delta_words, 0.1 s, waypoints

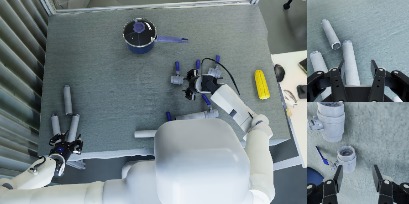R 138 1205 512, -31 88 36, -9 35 -93, 52. L -374 1205 272, 13 65 75, 94 15 -29, 54. Camera 1277, -1 94 33, 100 1 0

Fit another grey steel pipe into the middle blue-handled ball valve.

R right 1 down 2 away 15 cw 1 tipright 1 open 1 L left 13 down 4 near 1 ccw 5 open 1
